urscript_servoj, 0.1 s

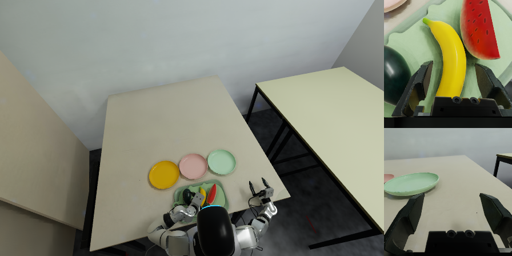R joints -11 -32 -36 63 31 -32 67, 310 -338 67, 98 19 11, 20 -98 -7, 82. L joints -26 42 -46 -41 -87 54 54, 223 17 48, 55 -44 -71, -61 -79 1, 62. Camera -94 65 1091, 65 -3 -76, -8 -100 -3
servoj([-0.2003, -0.5669, -0.6231, 1.0982, 0.5388, -0.5585, 1.1690]) # right
rq_move(0) # right
servoj([-0.4520, 0.7257, -0.7972, -0.7209, -1.5235, 0.9478, 0.9423]) # left
rq_move(61) # left

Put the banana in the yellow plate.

servoj([-0.4279, 0.7191, -0.8227, -0.7015, -1.4392, 0.9335, 0.8870]) # left
